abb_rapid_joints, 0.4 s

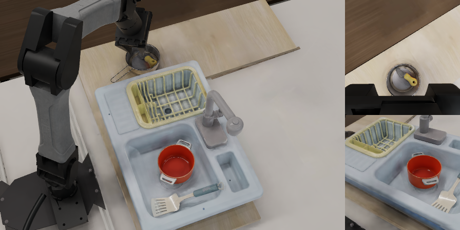R joints 47 106 78 -37 -1 -11, 281 288 83, 28 31 -91, 84 -54 7, 32. Camera 100 -484 1041, 18 49 -85, 94 -35 0
MoveAbsJ [46.7,106.5,78.3,-37.1,-0.7,-10.9], vmax, fine, tool0;
g_MoveTo 32.0;

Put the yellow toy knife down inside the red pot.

MoveAbsJ [43.4,109.9,82.6,-40.7,-9.5,-37.3], vmax, fine, tool0;
g_MoveTo 32.2;
